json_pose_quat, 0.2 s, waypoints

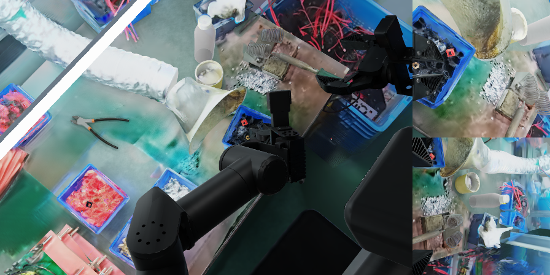R 342 -334 237, 80 13 -58, 16 -99 0, 108. L 360 -161 84, 48 -33 -81, -62 -78 -6, 21. Camera 176 227 1117, 24 -25 -94, -72 -69 0
{"right": {"position": [0.342, -0.334, 0.237], "rotation": [0.037, -0.887, -0.069, -0.455], "gripper": 0.108}, "left": {"position": [0.360, -0.161, 0.084], "rotation": [0.075, 0.896, -0.321, 0.297], "gripper": 0.021}}

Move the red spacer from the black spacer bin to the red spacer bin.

{"left": {"position": [0.354, -0.159, 0.086], "rotation": [0.065, 0.907, -0.231, 0.346], "gripper": 0.022}}
